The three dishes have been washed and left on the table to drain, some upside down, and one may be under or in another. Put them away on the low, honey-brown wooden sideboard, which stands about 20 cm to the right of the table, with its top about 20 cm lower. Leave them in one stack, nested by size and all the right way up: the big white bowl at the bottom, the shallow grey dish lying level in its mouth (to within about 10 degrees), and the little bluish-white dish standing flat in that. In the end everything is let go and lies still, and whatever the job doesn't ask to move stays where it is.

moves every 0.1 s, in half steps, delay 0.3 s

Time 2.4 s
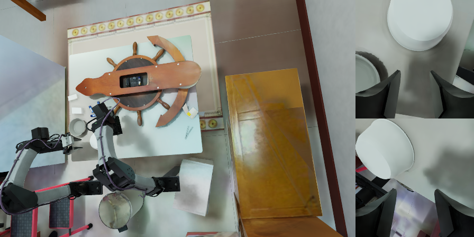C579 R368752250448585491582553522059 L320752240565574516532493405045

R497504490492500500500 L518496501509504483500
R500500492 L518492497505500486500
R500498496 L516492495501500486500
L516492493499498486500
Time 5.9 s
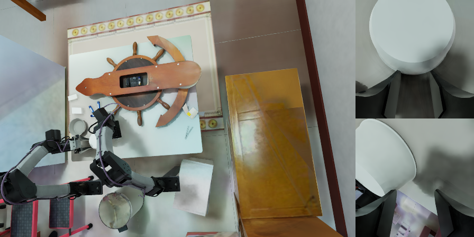C579 R360763244446583484581556517059 L327764241576562519525499403045

R446444501500502544500 L498506502
R438438501501500552500 L498506502
R432434502501500558500 L498506502
R424430502501500562500 L496506502
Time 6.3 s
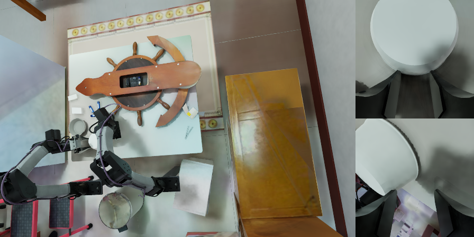C579 R360762243443580482579560514058 L327764241576562519525499403044

R418428503504498564500 L496506502
R414428503506498564500 L492506500
R416434505507498562500 L490506499
R428438506511500553500 L490504497
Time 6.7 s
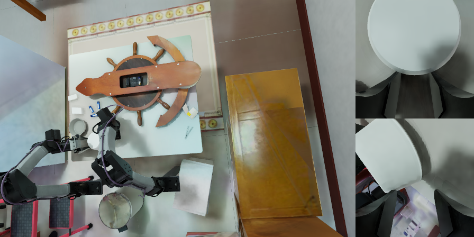C579 R356759241432570479571571507058 L327764241576562520525500403045

R442444505514500541500 L488504495
R454450509514502533500 L488504493
R465456512517502525500 L490502493
R470460510513502525500 L487502491
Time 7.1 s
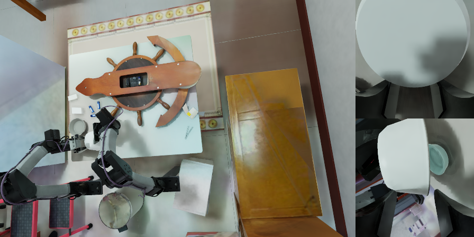C579 R348752240417551476552586502058 L326764242575563520525501403045

R478460505510502528500 L485502489
R480460503506502530500 L483502489
R480458499506500534500 L479502487
R478456499504498538500 L477500487
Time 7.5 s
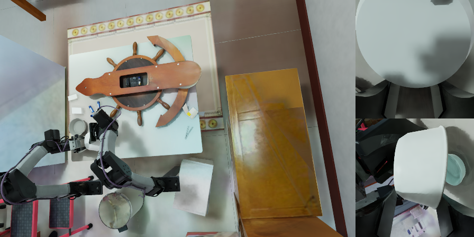C579 R343749240413544477544590504058 L326764242575562521525502403045

R480460499506498536500 L475500487494502504500
R482466499506498532500 L473502487494502504500
R488474499505498524500 L475500487494502506500
R494484496505496518500 L477502487494500506500
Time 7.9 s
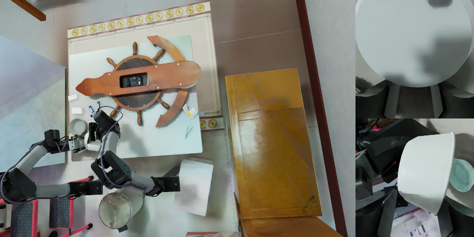C579 R340747241409534479535594501058 L326765242577561520524502403045

R498488496505496514500 L479502489494500506500
R500492494507498512500 L479502489494500506500
R500494494507498510500 L479502489494500506500
R500494496506498508500 L479502489494500506500
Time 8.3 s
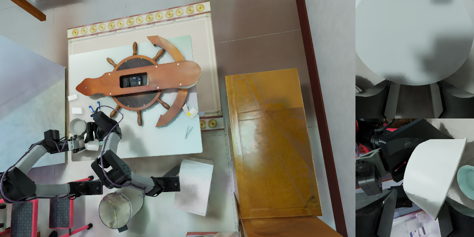C579 R338744241406527479527596501058 L325764242577560520524502403045

R498490500506498506500 L483500489494502506500
R498492502504498504500 L490500493494502504500
R500496502 L496500494
L500500494
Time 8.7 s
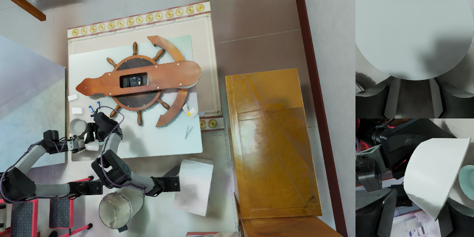C579 R338744240405524478524597502058 L324764241576561520524502403045

L500500496
L500500496
hold
hold
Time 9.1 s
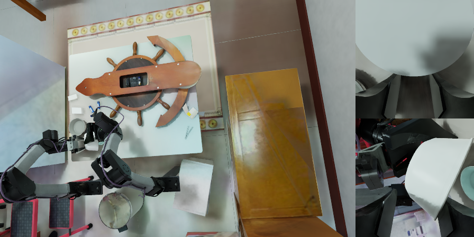C579 R338743240405523478523597503058 L322764241575563519523502403045

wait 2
R500498502502502500495
R500500502502502500495
R500500502502500500490
R500500502502500500490
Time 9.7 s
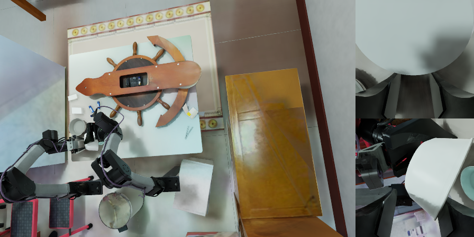C579 R338743240405523478523597503057 L322764241575563518523501403045

R500500502502502500490
R500498502500502500490
R500498502500502500490
R500500502500502500490
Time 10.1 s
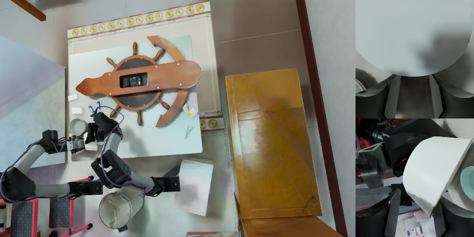C579 R338743240405523478523597503045 L322764241575563518523501403045

R500500502500502500490
R500500502500502500490
R500500502500502500490
R500500500500500500490
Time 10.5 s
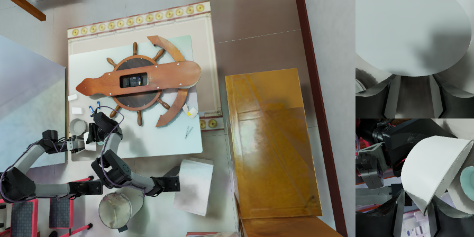C579 R338743240405523478523597503031 L322764241575563518523501403045

R500502500498502498490
R502504500498502496490
R502508500498502496490
R502508500498502496491
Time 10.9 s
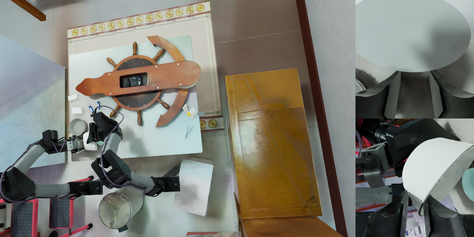C579 R338742240405522478521598505021 L322764241575563518523501403045

R502510500498502494492
R502510500498502494492
R502512500498502494495
R502512500498502496494
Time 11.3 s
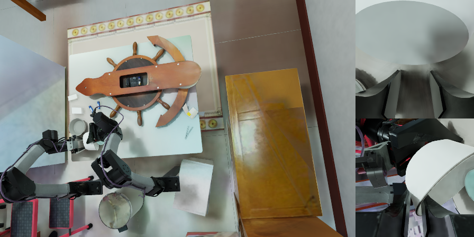C579 R338742240405521477520598505016 L322764241575563518523501403045

R502512500498502496494
R502512500498502496495
R502514500498502496495
R502512500498502496495
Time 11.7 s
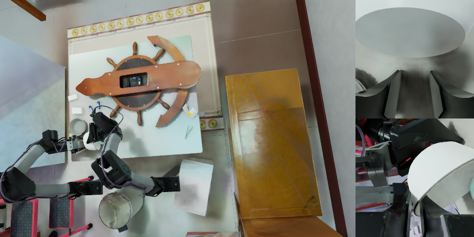C579 R338741240405521477520598505010 L322764241575563518523501403045

R502512500498502496495
R502512500498502496505
R502512500
R502512500
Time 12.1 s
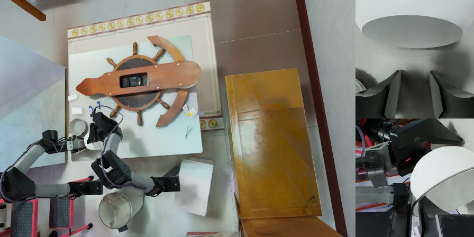C579 R338741240405521478520598505008 L322764241575563518523501403045

R502512500
R502512500
R502512500
R502512500
R502512500
R502512500
R500488502498502496490 L492488498502494504500
R496464502 L480474499502488508500
R509424512504506496493 L464452496505478516500
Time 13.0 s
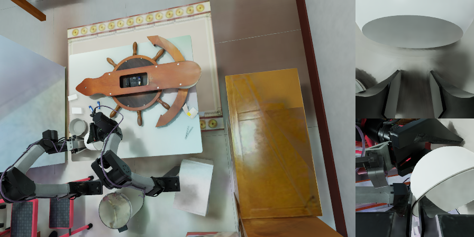C579 R338741240405521478520598505008 L322764241575563518523501403045

R519386519510508501493 L448430497511470521500
R554374541526516507493 L440416505517466523500
R584374567545526512493 L438418509517464521500
R611404580553532509493 L438430509511464517500
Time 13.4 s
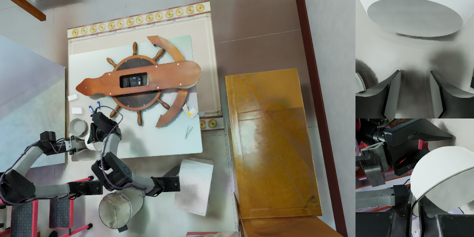C579 R339741240406527480528596500008 L319762239571567521530497405045

R622440569552534505493 L437434512511464515500
R621468555550532497493 L429430516511462517500
R617476552552530495493 L421422522515462519500
R617472556556530491493 L421418522517462521500
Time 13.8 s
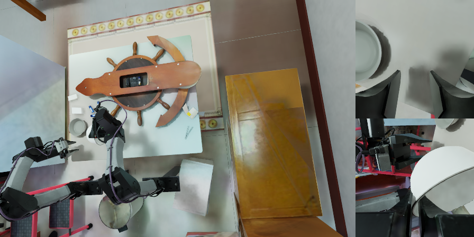C579 R352727251405530501530595512008 L310753236559573534549501413045

R619468557557530489493 L421418518517462519500
R621470557557530483493 L425418514517462519500
R623474557555530479493 L425416512517462521500
R627478557553530475493 L426414508517462521500
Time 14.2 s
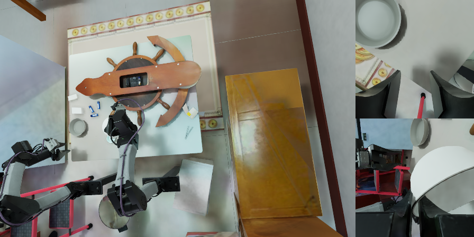C579 R372730259410535527541589521008 L300747235546578543567502426045

R631480555550530471493 L426410504517462523500
R637480550548528467493 L428408500519462523500
R641478548546528463493 L430408498519462523500
R647478542544528461493 L434406494519462523500
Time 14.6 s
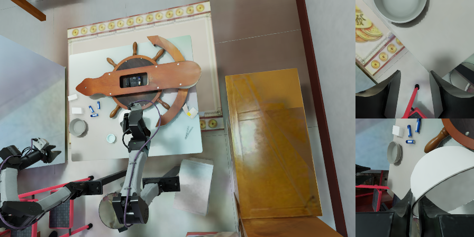C579 R394732269424540551558577527008 L290740232532580550582504442045

R650478538542528458493 L433404492519464525500
R656478527535528454493 L437402488519464525500
R659474521533526450493 L439402485520462527500
R661474513527526448493 L445406487520466527500
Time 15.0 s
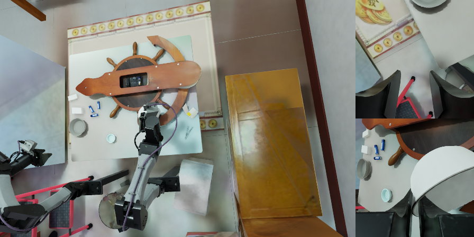C579 R418736275444545570576561522008 L282732228517582555592507462045

R663474507525524447493 L451410489520470527500
R664476501519522445493 L458420496519478525500
R666476497515522445493 L464426502519486525500
R668478491509520445493 L470436510517494525500
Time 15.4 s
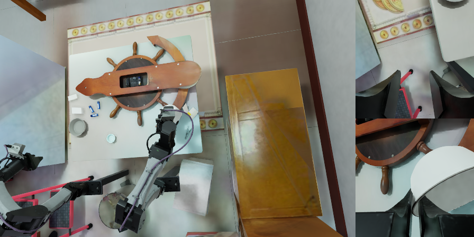C579 R445740276469552580591540509008 L275725222502582557598510483045

R670482488503518446493 L475440515517500525500
R671486484497514448493 L477442519518502527500
R673486480493512448493 L477442521518504527500
R671492472489510451493 L477442521520504527500
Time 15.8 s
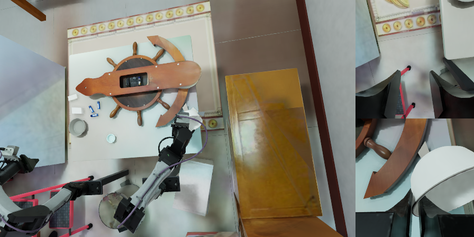C579 R471745270494559580598518494008 L273722220496583556599510493045

R668496466485508453493 L477442523520506527500
R664504459480506457493 L479448521517506525500
R664510453478504459493 L483464519513506519500
R659518447474500463493 L485482517511506511500
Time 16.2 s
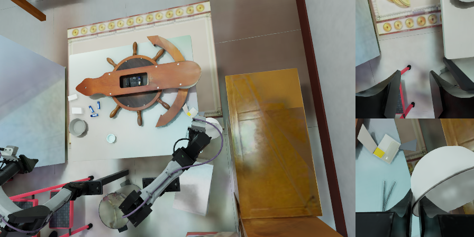C579 R495751261514569571598498483008 L273721219494582557599512494045

R655526441472498468493 L489492515508504508500
R649532434470496472493 L493496512506504506500
R642536426468496474493 L494498508
R634542420469494478493
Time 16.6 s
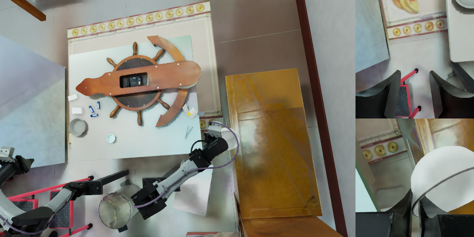C579 R517759248526579556596482480008 L272716221488579561598519494045

R630548417467490480493 L502504500
R624562419465486484493 L504506498
R618574419463482488493 L504506498
R606592430462476494493 L504506498
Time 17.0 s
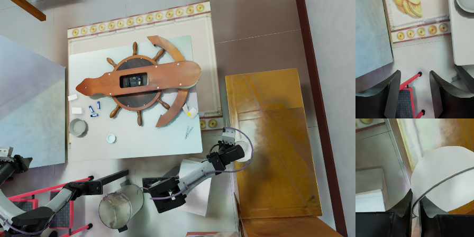C579 R535770231530588537595474485008 L270715222487576563597522493045

R595606439462470498493 L504506498
R578604456466468500493 L504506498
R564598468472468502493 L504506498
R553570481482474499493 L504506498
